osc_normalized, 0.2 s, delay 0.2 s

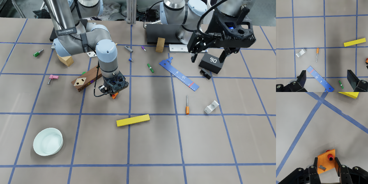R 439 -87 29, 1 1 -100, 55 -84 0, 39. L 525 246 385, 8 2 -100, -1 -100 -2, 88. Camera 891 -2 803, -51 5 -86, 1 100 5

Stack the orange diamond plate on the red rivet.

[0.003, 0.000, -0.015, 0.000, 0.000, 0.000, 1.00, 0.000, 0.000, 0.000, 0.000, 0.000, 0.000, -1.00]
